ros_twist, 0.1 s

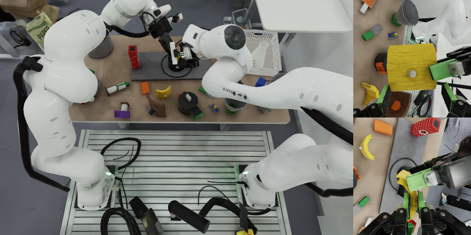R 442 -18 301, 51 39 -77, 72 31 63, 12. L 446 15 266, -60 -54 -58, -61 -16 78, 82. Camera -192 25 1009, 43 -2 -91, 0 -100 2

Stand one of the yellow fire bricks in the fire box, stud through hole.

right_twist: {linear: {x: 0.000, y: 0.000, z: 0.000}, angular: {x: 0.00, y: 0.00, z: 0.00}}
right_gripper: {position: 0.000}
left_twist: {linear: {x: 0.054, y: 0.062, z: 0.055}, angular: {x: 0.02, y: -0.01, z: 0.02}}
left_gripper: {position: 0.082}
